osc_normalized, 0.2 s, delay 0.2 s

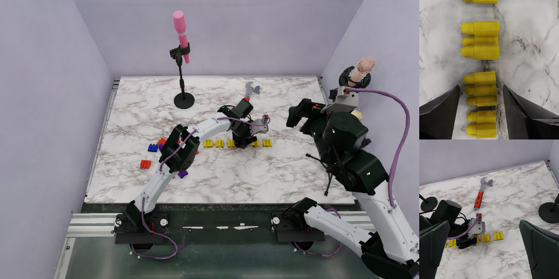R 242 -251 403, 99 -4 -15, -7 -98 -18, 87. L 356 -125 23, 1 -57 -82, -100 -2 0, 50. Camera -174 46 947, 51 -1 -86, -1 -100 0

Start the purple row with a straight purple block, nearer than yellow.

[0.000, 0.000, 0.000, 0.000, 0.000, 0.000, -1.00, 0.003, -0.007, 0.088, 0.006, 0.005, 0.000, -0.19]
